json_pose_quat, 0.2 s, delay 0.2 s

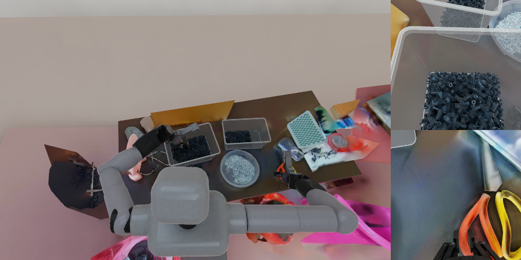R 318 -530 16, 44 -5 -90, -11 -99 0, 14. L 483 8 76, 15 -48 -87, -95 -31 1, 4. Camera -102 -24 1284, 50 0 -87, -1 -100 0
{"right": {"position": [0.318, -0.530, 0.016], "rotation": [0.012, 0.973, -0.056, 0.226], "gripper": 0.014}, "left": {"position": [0.483, 0.008, 0.076], "rotation": [0.156, 0.781, -0.568, 0.208], "gripper": 0.004}}

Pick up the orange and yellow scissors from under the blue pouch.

{"right": {"position": [0.313, -0.530, 0.019], "rotation": [0.012, 0.973, -0.056, 0.222], "gripper": 0.000}, "left": {"position": [0.483, 0.008, 0.075], "rotation": [0.156, 0.780, -0.569, 0.208], "gripper": 0.017}}
